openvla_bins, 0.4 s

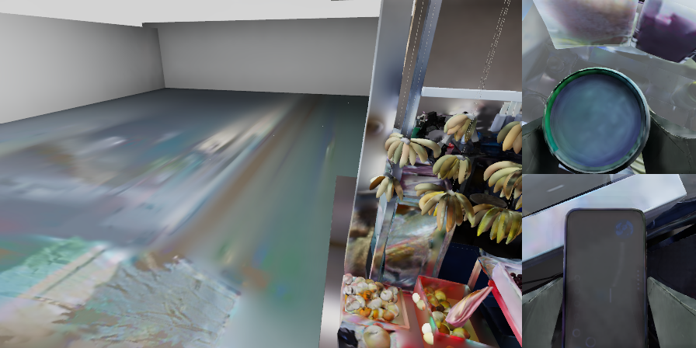R 1752 -405 3122, -57 34 75, 64 -38 66, 79. L 1487 -395 2725, -92 38 10, -7 -40 91, 63. Camera 1298, 0 -91 -41

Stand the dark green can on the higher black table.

146 129 133 129 137 132 194 138 121 146 127 141 134 64
